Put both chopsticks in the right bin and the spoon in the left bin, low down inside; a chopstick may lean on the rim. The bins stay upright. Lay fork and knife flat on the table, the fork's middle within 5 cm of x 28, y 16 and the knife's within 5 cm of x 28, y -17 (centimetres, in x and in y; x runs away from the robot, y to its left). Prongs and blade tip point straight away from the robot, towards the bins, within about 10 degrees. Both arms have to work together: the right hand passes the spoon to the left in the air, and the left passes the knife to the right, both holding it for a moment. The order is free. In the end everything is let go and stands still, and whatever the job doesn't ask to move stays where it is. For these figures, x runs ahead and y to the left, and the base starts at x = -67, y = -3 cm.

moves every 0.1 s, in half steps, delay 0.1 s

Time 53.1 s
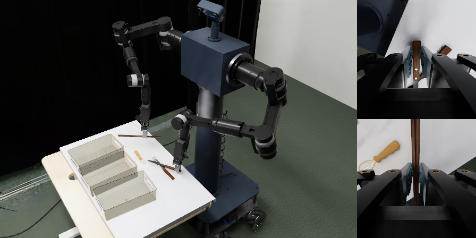C534 R451797646493600500507500600010 L497813594487599506458500409014 E500539

R412476460500486500490 L452442569499476502490
R400494455499490502490 L437460593500472500490
R400500455499490502490 L431476598500468500490
R403504455500488500490 L444482588500476500490
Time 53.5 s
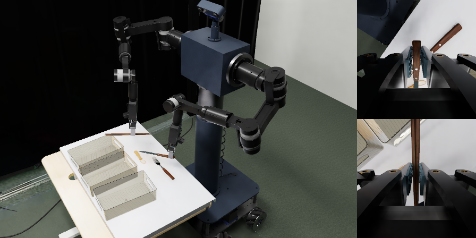C534 R433791638492600500497500600010 L486803609486599503478500402014 E500539

R403504455500488500490 L456486570500482500490
R403504455500488500490 L476494537500490500490
R403504455500488500490 L496498512
R411502459500490500490
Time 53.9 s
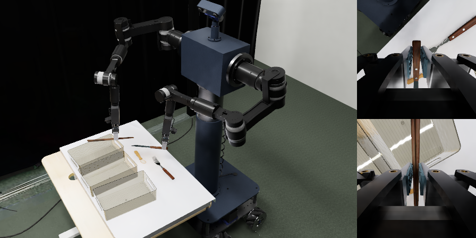C534 R411792630492600499487500599010 L479800621486599502489500401014 E500539

R421502461500492500490
R442502470498494499490
R460502477498496499490
R479500488
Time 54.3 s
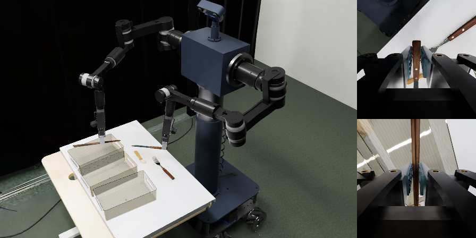C534 R395793623493600499480500598010 L479800621486599502489500401014 E500539

R498500496
R501500498
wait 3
R500520500500500500508
R500542500
